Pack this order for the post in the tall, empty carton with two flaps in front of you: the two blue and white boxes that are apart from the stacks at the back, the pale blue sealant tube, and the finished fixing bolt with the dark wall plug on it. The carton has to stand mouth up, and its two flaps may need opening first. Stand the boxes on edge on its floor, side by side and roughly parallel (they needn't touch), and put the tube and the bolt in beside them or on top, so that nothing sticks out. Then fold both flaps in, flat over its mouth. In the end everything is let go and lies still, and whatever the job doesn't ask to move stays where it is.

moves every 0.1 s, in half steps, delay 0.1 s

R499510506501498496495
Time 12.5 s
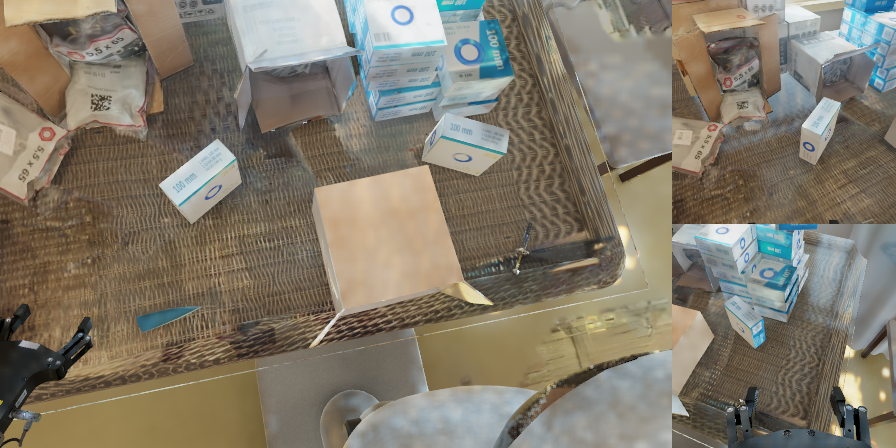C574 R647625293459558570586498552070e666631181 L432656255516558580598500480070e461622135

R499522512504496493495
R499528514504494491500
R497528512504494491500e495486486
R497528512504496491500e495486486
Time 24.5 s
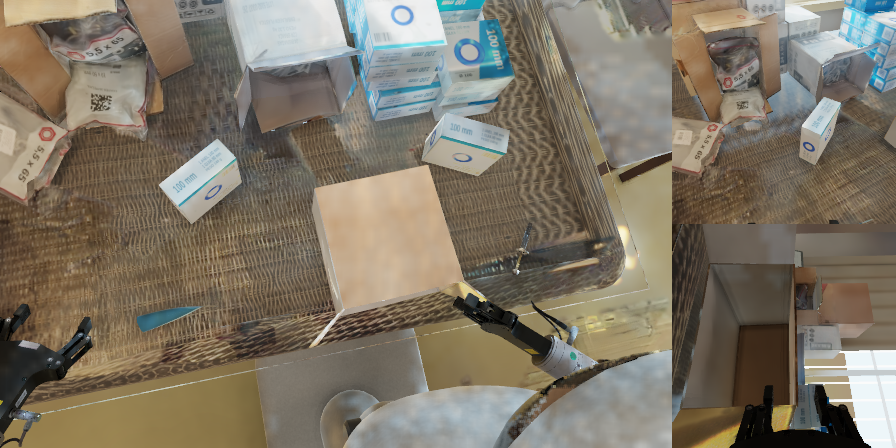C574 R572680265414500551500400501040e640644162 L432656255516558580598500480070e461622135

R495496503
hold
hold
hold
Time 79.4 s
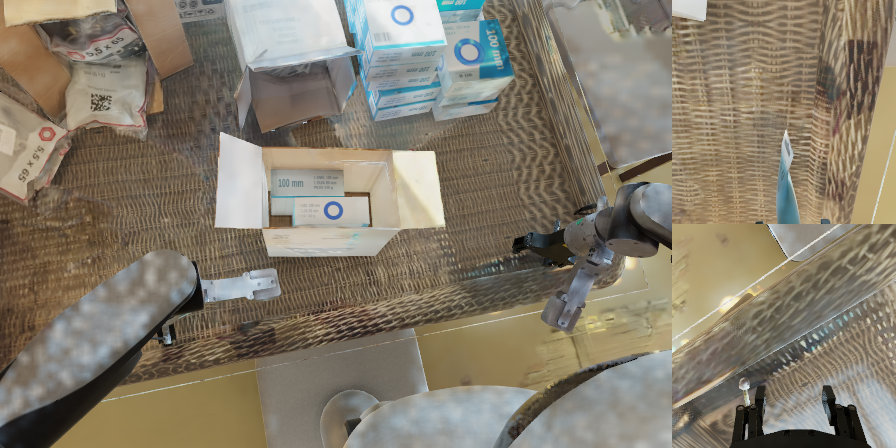C574 R614700287500600500407500537054e674610241 L454699257480598495525500403054e422605205

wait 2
R512500503
R523500506
R529500509500500500500
R527500508
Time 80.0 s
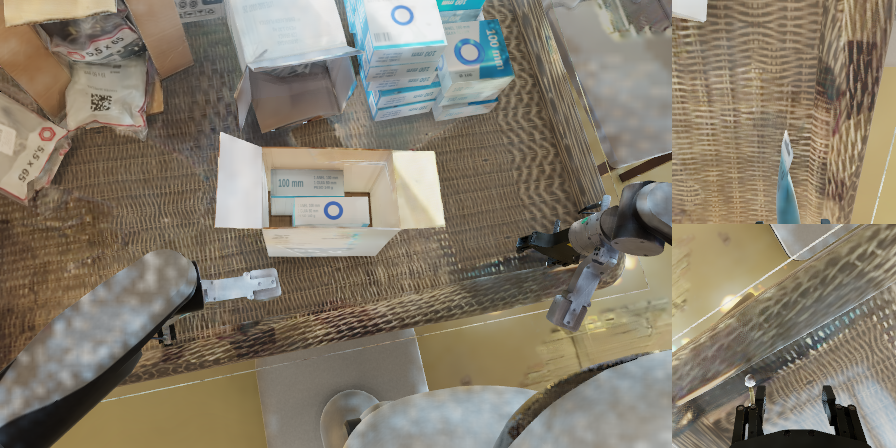C574 R617700288500600500407500536054e675612239 L454698257480598495525500403054e422605205

R517500506
R517500506502500500492
R521498507500498498492
R521498507500500500494
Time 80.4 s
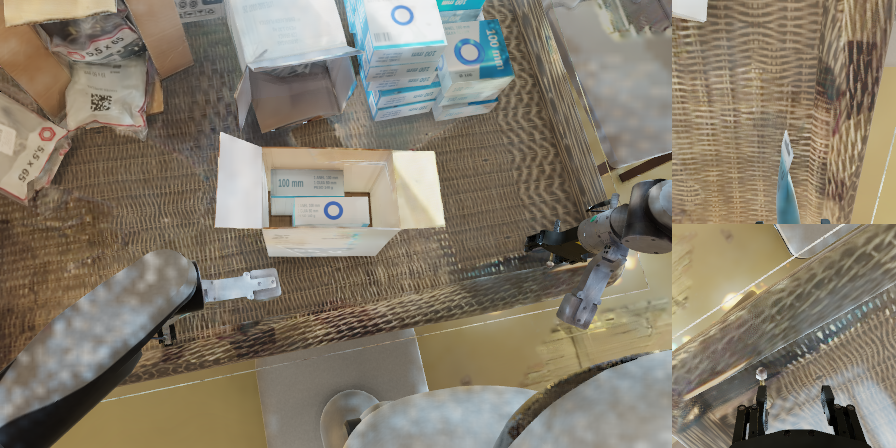C574 R622700289500600500406500535048e676614236 L454698257480598495525500403054e422605205

R519498507
R517500506
R517500506502500499500
R513498505
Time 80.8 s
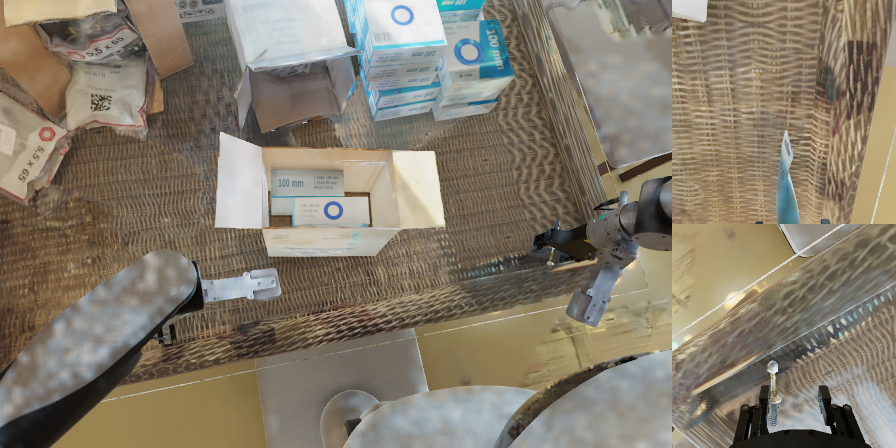C574 R625700290500600500406500534047e676616233 L454698257480598495525500403054e422605205

R512498503500498500495
R511498505500498500495
R511500505
R511500505
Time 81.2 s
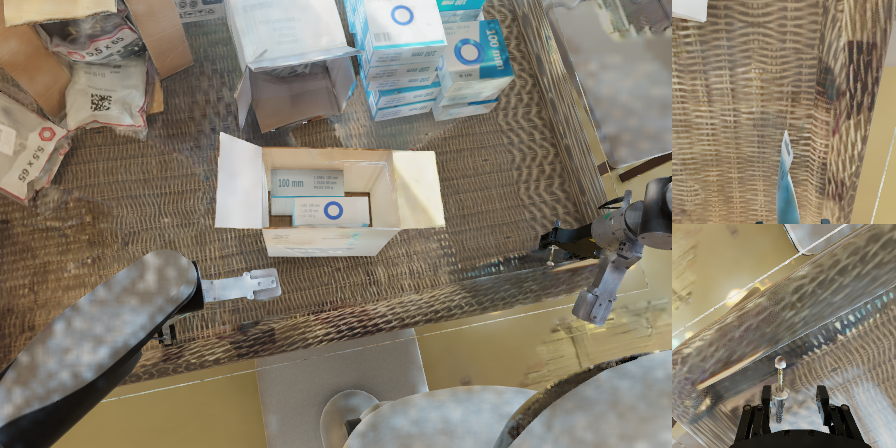C574 R626700290500600500406500533043e677617232 L454698257480598495525500403054e422605205

R511500505
R509498504e500492498
R509498504e500492498
R510508494
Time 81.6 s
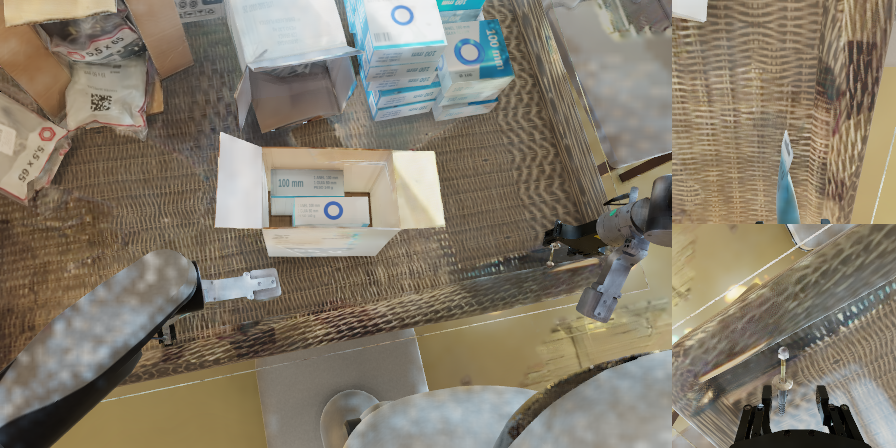C574 R628699292500600501406500533043e677617232 L454698257480598495525500403054e422605205

R508506494
R506502499
R508502502
R510502502
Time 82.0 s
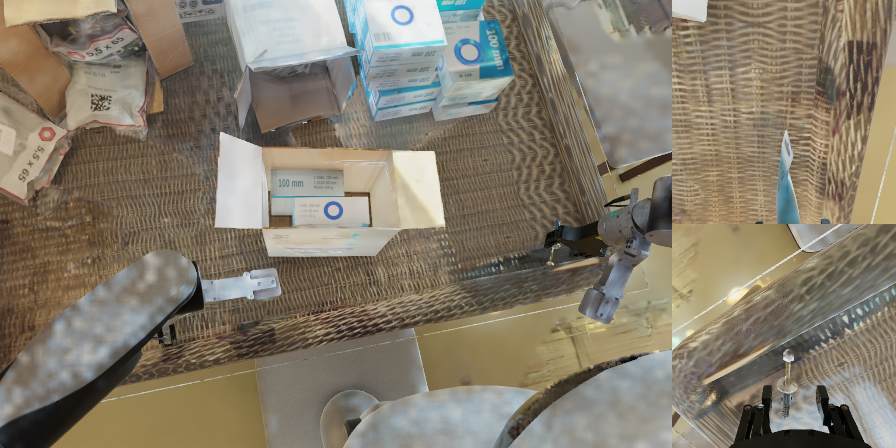C574 R629700291500600500406500533043e677616231 L454698257480598495525500403054e422605205

R508500500
R508500502
R508500502
R508500502500498500500
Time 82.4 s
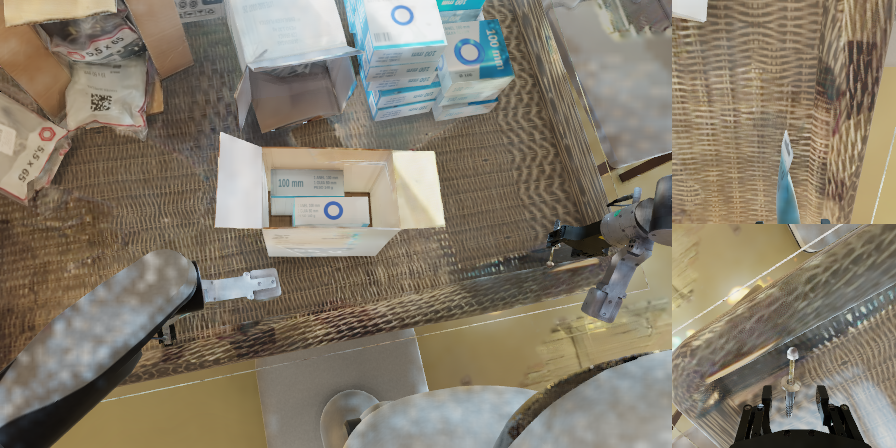C574 R630700291500600500406500533043e677617231 L454698257480598495525500403054e422605205

R506500501
R504500501
hold
hold
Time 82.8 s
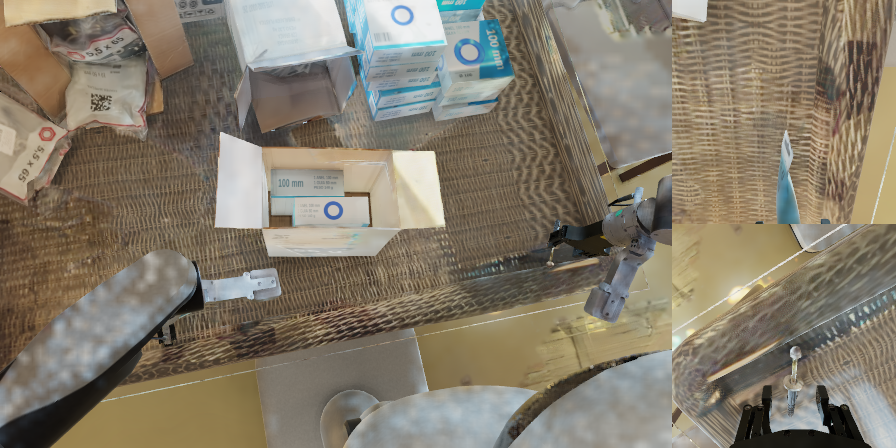C574 R631700292500600500405500532043e677617230 L454698257480598495525500403054e422605205

R500512500500502500500
R500524498
R499532494498504500500
R498526493
R498524493
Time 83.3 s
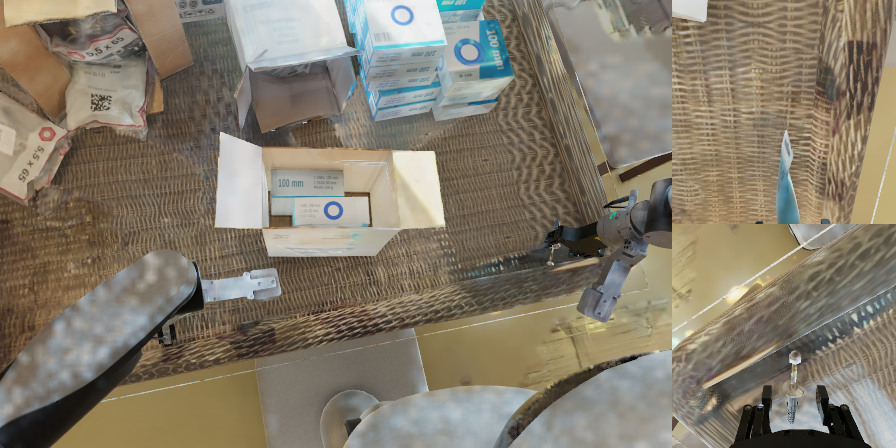C574 R630704292500600501406500535043e677616232 L454698257480598495525500403054e422605205

R499524494498502500500
R499524494
R499522494498502500500
R499518494
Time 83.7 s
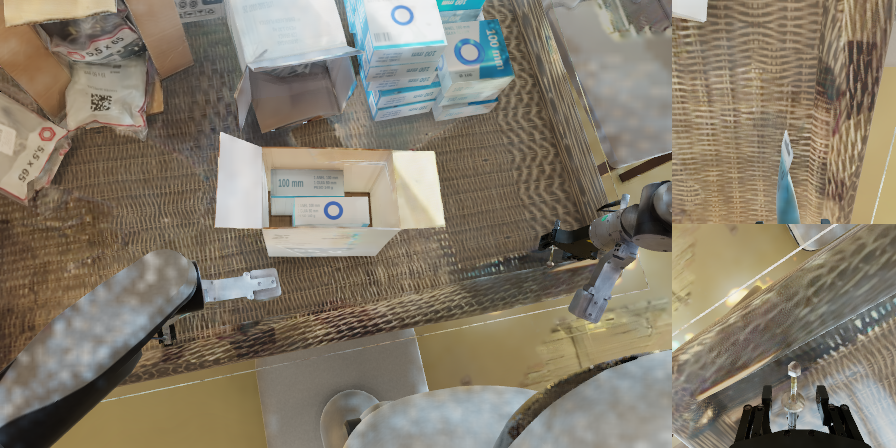C574 R630708291500600500407500536043e677616233 L454698257480598495525500403054e422605205

R501516496
R501516496
R501512496
R501506496500502500460
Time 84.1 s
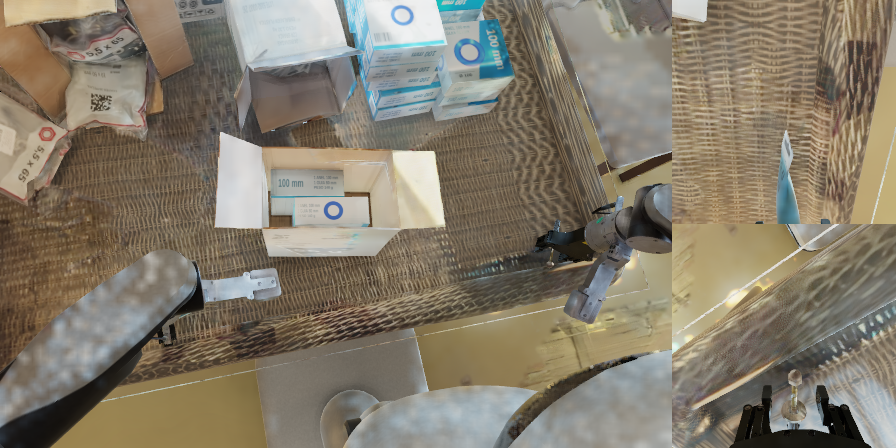C574 R630710291500600500407500536043e676615234 L454698257480598495525500403054e422605205

R500504498500502500460
R499502496500500500469
R499502496498500500489
R499502496
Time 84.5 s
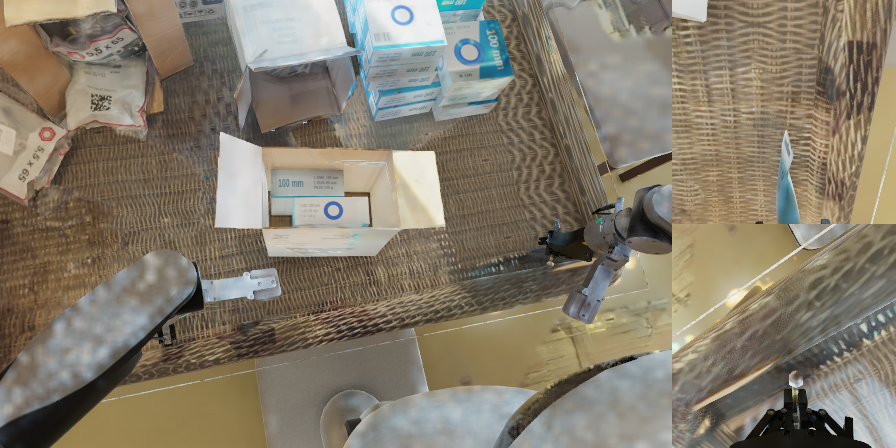C574 R630711291500600501407500536005e676615234 L454698257480598495525500403054e422605205

hold
hold
R500490498
R500478498
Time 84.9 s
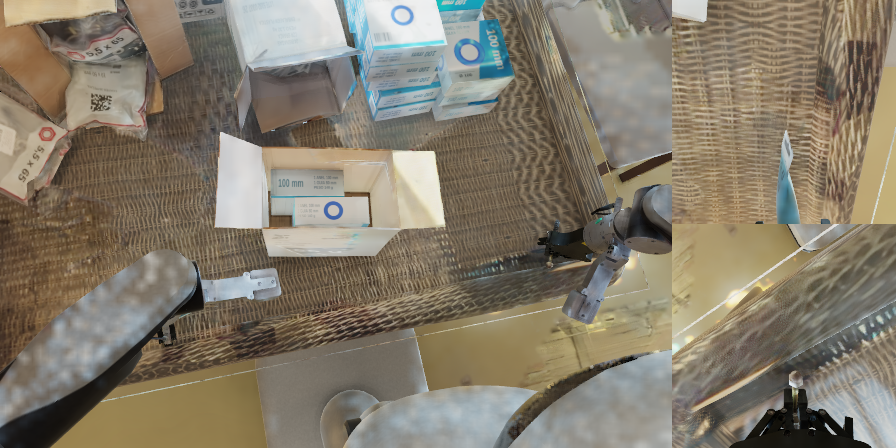C574 R631710290501600499407501537005e676616234 L454698257480598495525500403054e422605205

R497468503
R496464507
R496474507
R496488507
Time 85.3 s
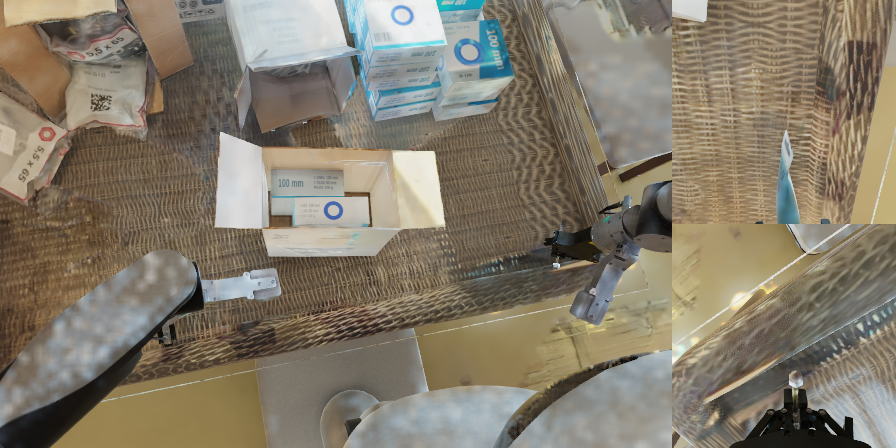C574 R631705290501600499407501537005e677616232 L454698257480598495525500403054e422605205

R497494505
R497496503
R497496503
R497496505
R499496504
R500498502
hold
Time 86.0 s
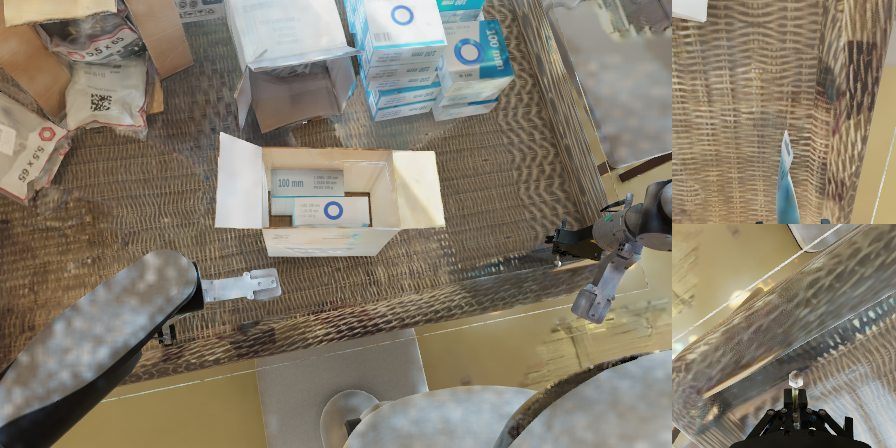C574 R630705291500600500407500537005e677616233 L454698257480598495525500403054e422605205

hold
R489490510501498502496e499498506
R465468535504494507496e493488527
R429434565509490513496e486472556
R394402583513486515496e475456578
R363370590516480520496e463440592
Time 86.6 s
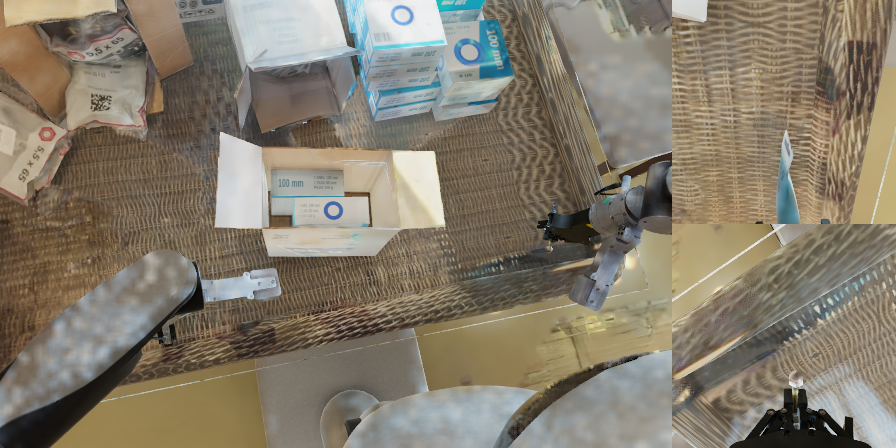C574 R617693300491600504405491531005e673610241 L454698257480598495525500403054e422605205

R337348580515476522496e450428595
R322336554515472522496e437418590
R320338520513470522496e430414576
R329348492510470519496e428416561
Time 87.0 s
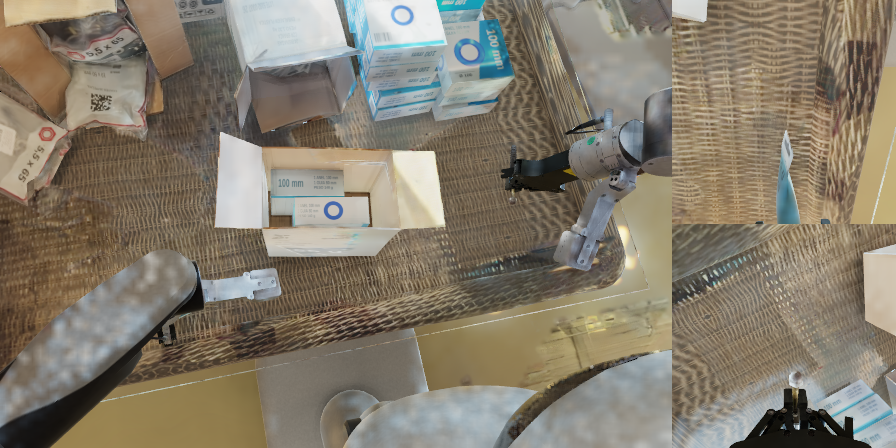C574 R577658309471595508405470509005e661595259 L454698257480598495525500403054e422605205

R352370475507474514496e432426545
R387404467504480509496e442442529
R432442475503486505496e463464516
R473476492501494502496e485484505
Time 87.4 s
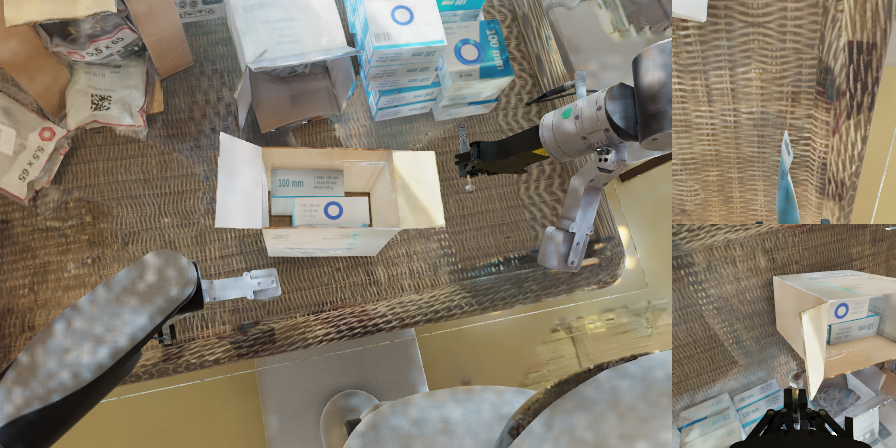C574 R558642304464593506407464497005e653585265 L454698257480598495525500403054e422605205

R496494501
hold
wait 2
R496504501500498498496e493496504
R485506505502490492496e473486516
